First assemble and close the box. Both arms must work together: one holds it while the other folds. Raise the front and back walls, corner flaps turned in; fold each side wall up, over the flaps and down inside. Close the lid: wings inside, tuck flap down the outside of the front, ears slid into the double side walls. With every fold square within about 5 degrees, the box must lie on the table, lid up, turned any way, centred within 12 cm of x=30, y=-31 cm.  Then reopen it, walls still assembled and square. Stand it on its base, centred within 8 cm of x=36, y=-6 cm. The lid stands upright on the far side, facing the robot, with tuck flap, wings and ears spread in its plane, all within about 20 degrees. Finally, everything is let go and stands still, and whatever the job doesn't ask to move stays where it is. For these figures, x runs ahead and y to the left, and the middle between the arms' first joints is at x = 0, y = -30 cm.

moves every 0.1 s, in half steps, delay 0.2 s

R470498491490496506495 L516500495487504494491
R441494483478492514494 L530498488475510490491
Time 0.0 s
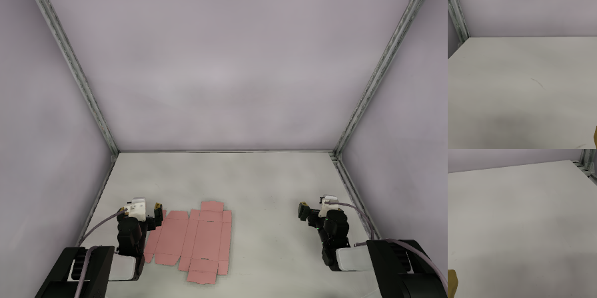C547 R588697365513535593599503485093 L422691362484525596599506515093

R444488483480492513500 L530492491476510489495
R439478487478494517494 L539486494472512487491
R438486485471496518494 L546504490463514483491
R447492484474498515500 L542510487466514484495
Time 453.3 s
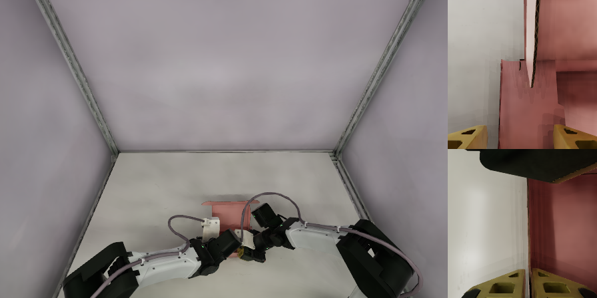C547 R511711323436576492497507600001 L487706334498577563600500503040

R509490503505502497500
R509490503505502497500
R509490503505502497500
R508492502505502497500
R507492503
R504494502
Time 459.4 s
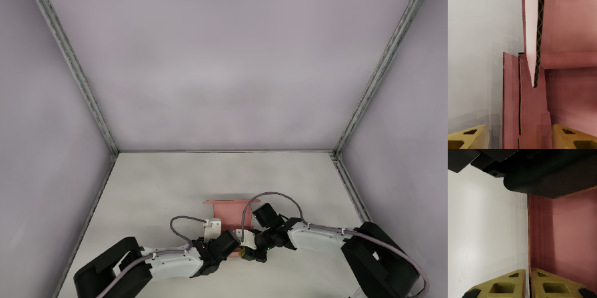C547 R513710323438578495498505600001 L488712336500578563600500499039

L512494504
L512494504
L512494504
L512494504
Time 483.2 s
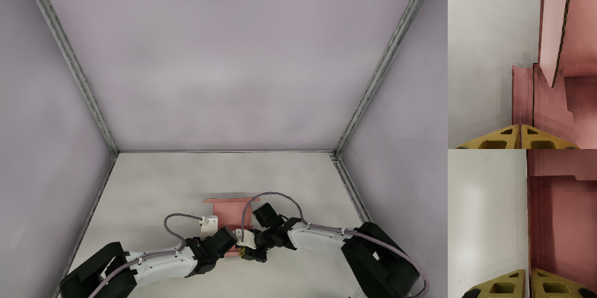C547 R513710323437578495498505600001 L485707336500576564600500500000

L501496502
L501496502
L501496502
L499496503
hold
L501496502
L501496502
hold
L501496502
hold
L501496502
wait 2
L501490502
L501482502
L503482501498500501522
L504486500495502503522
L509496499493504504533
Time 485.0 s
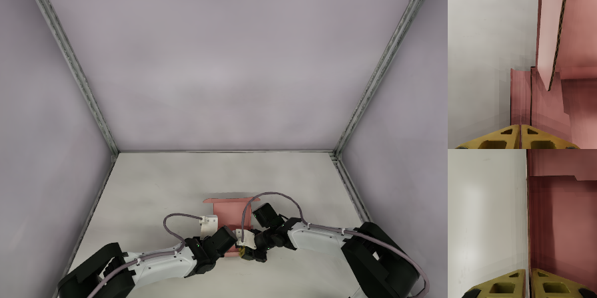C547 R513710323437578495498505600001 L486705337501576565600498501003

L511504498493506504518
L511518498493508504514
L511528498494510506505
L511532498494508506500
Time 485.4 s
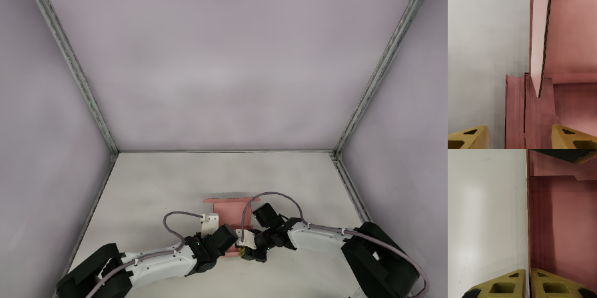C547 R513710323437578495498505600001 L487704337502576565600498500040

L508538497493506504500
L502540496493504504500
L501540494493504504500
L496542493494502506500
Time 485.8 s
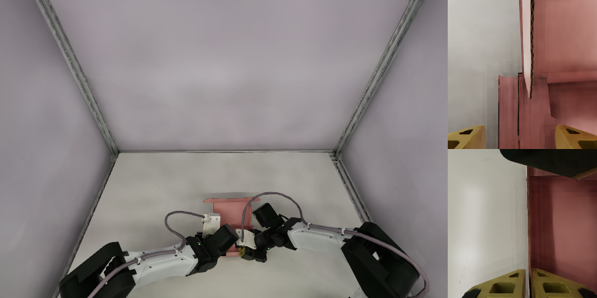C547 R513710323437578495498505600001 L488705338503576565600498498043

L494542494494502506500
L494540494494502506494
L494538494494502506494
L494536494494502506494
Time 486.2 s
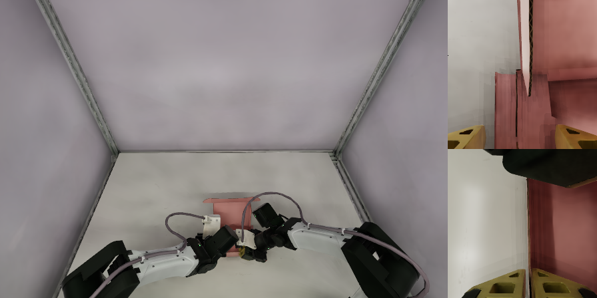C547 R513710323437578495498505600001 L488707337504576565600497497042

L491536494494502506500
L491534494494502506500
L494532494494502506500
L495530496493502507500
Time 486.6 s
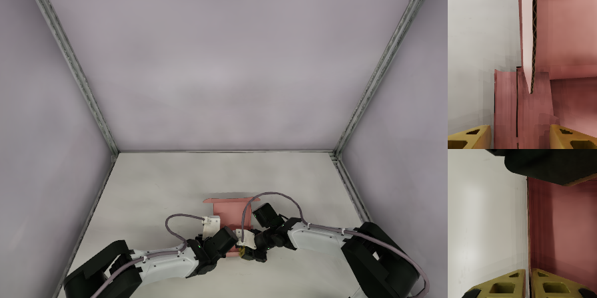C547 R513710323437578495498505600001 L488708337504576565600497497036

L494530494493502507500
L494528494493502507500
L494528494493502507500
L494528494493502507500
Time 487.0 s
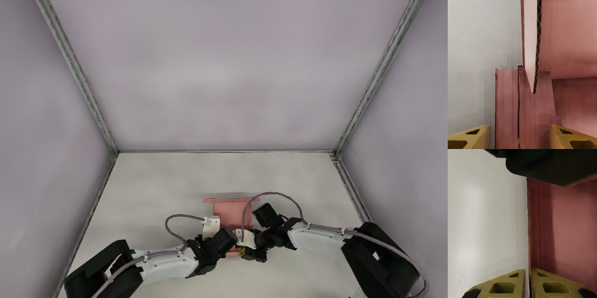C547 R513710323437578495498505600001 L488709337504576565600497497036

L494528494493502507500
L494528494493502507500
L494528494493502507500
L497522495494502506500
L498514497
L499506498
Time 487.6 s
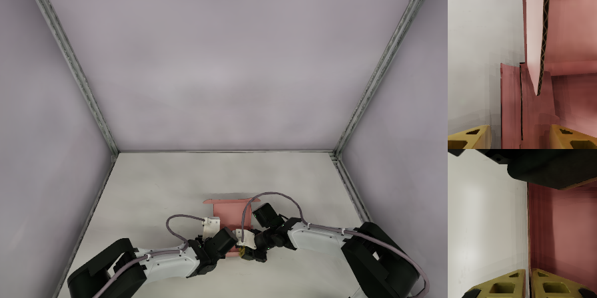C547 R513710323437578495498505600001 L487711337503577564600499497036

hold
hold
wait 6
R500500500500500500514 L501496497
R500500500500500500513 L502490499
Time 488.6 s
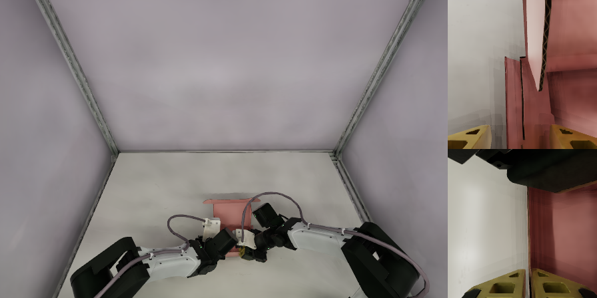C547 R513710323437578495498505600001 L487712337502577563600500496036

R500500500500500500509 L502482496500500500509
L501474494500500500509
R500488500 L502464492500500500510
R500476500 L502454492502500499506
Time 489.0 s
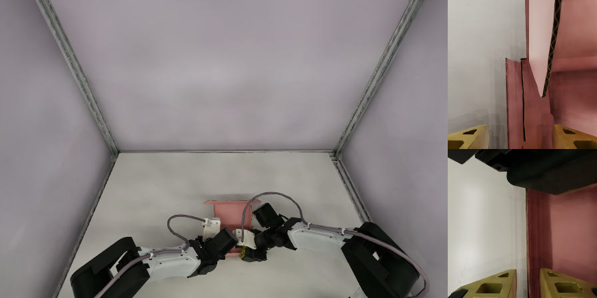C547 R513710323437578495498505600013 L487712337502577563600500496039

R513450501 L504448495502500496506
R525424503 L508448497504498495500
R523430502 L509456499
R547444503 L509464499498498501500
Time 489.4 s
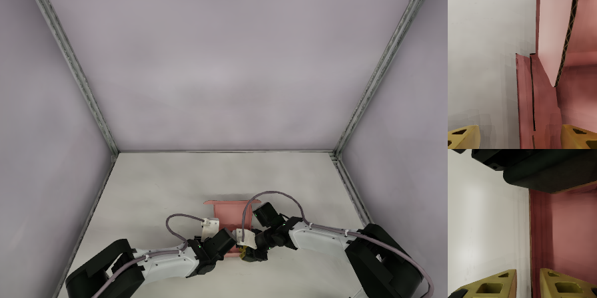C547 R513707323437578494498505600013 L485710336501578562600502496051

R567462500495498496500 L509464499495496508500
R585464500494498494500 L512464500491494513500
R563466498496496498500 L507474496491494513500
R561464499497492499500 L498490489489492519500
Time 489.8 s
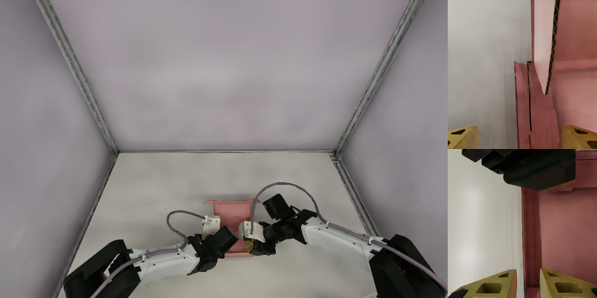C547 R518698325436577496499504600013 L486708336500579561600503496051

R565468501497492499500 L489496486486492523500
R574468507496494498500 L492492488486490523500
R557474499497494499500 L492488491490492518500
R544476495497490499500 L492486491489490524506
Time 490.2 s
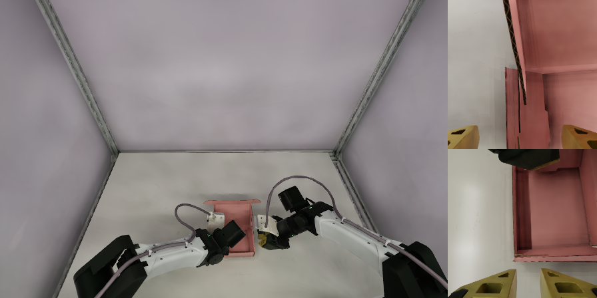C547 R530693328437577498500503600013 L488706337494582556600509498051

R539478494496490500500 L490486488487490528506
R534480497496494500500 L491486489488490526500
R526486495496494500500 L485484488486490530500
R517496489493494500500 L481482486483490537500
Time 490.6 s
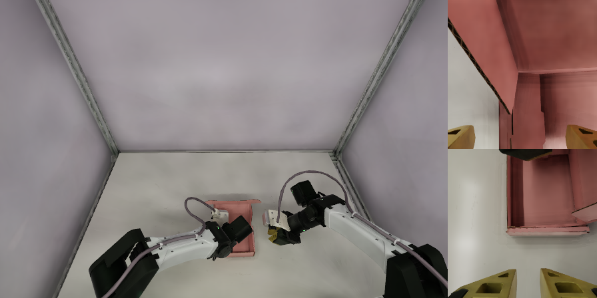C547 R538690331437578498499502600013 L490706338486585551599516500057

R511498491493496500500 L482482487481488541500
R507498493493498500500 L479480485480488543500
R505500492493498500500 L471488481483490537500
R505500492493498500500 L468494480488492529500
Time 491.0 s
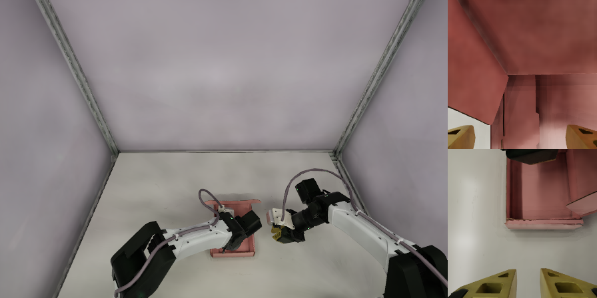C547 R540688331437578497498501600013 L492706339475587543596527502057

R506500494493498500500 L466498481492494522500
R504500495493500500500 L475498487495496515500
R504500495493500500500 L483500492499496513500
R504500495491500501500 L484498494499496513500
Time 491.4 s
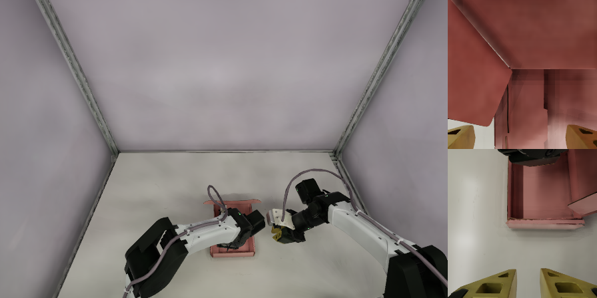C547 R540688331437578497497501600013 L491707338466587537594535502057

R504500495491500501500 L486500493498498511500
R504500495493500500500 L484496494499496510500
R504500495493500500500 L487492494501498509500
R506502494493500500500 L488492493501498509500
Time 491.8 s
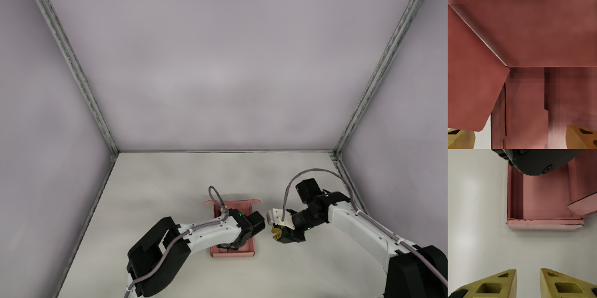C547 R540688331437578497497501600013 L490709337465587536593536502057

R504502495493500500500 L487492494501498509500
R506502494493500500500 L487492494501498509500
R504502495493500500500 L487492494501498509500
R504502495493500500500 L487492494501498509500
R505502492493500500500 L487492494501496509500
R506502494493500500500 L487492494501496509500
R504502495493500500500 L487492494501498509500
R503502493493500500500 L487490494499498510500
R504502495493500500500 L487490494499498510500
R506502494493500500500 L487490494499498510500
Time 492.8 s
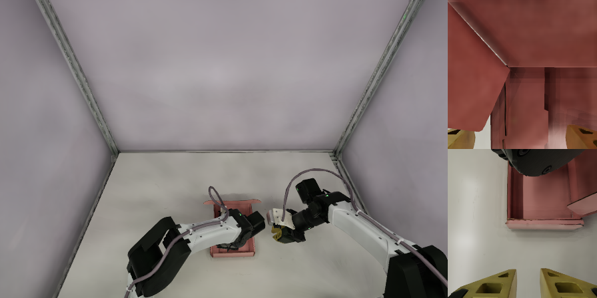C547 R540688331437578497497501600013 L490709337465587536593536503057

R503502493493500500500 L487490494501498509500
R503502493493500500500 L487490494501498509500
R505502492493500500500 L488490496500498507500
R506502494493500500500 L491490497500500507500
R504502495493500500500 L491490497500500507500
R503502493493500500500 L491490497500500507500
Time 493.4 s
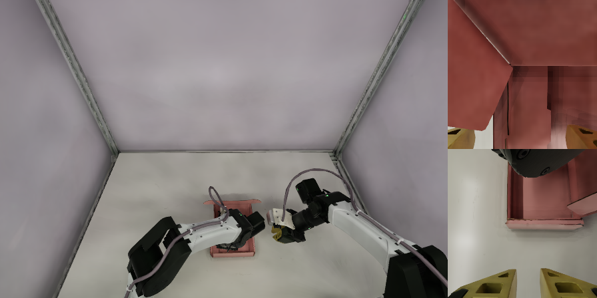C547 R540688331437578497497501600013 L490709337464586535593537503057

R504502495493500500500 L491490497500500507500
R503502493493500500500 L491490497500500507500
R503502493493500500500 L493492497
R505502492493500500500 L496494498
R503502493493500500500
R503502493493500500500
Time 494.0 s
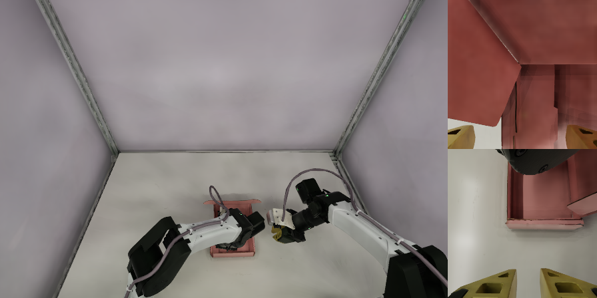C547 R540688331437578497497501600013 L489708337462586535592539503057

R506502494493500500500
R506502494493500500500
R503502493493500500500
R503502493493500500500
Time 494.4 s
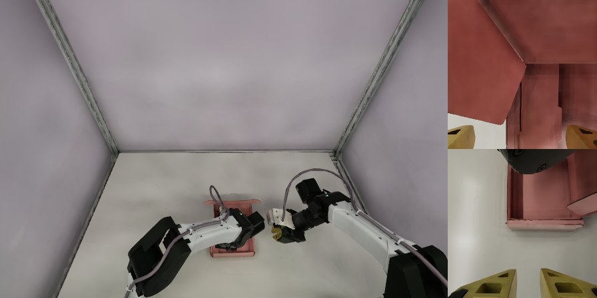C547 R540688331437578497497501600013 L488708337461585535591540503057

R503502493493500500500
R503502493493500500500
R503502493493500500500 L499508503
R504502495493500500500 L498516501
R504502495493500500500 L498516501
L499518503
L502522503
L502522503
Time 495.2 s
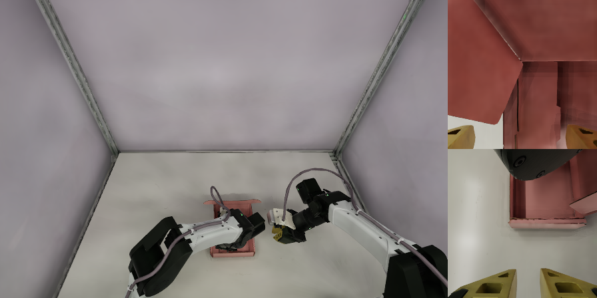C547 R540688330437577496497503600013 L488708336461585535591541503057

L503524505502502496495
L502524506502502496495
L500522504
L500522504
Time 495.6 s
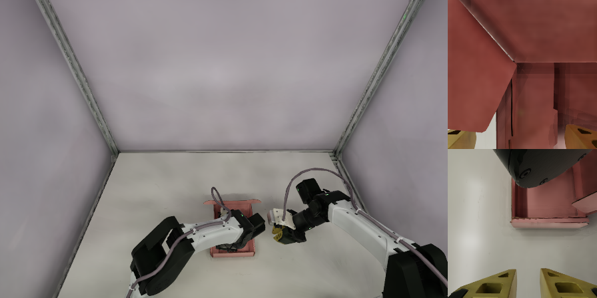C547 R540688330437577495497505600013 L489710337461585535591541503054

L499520503
L498518501
L498516501
L497514502
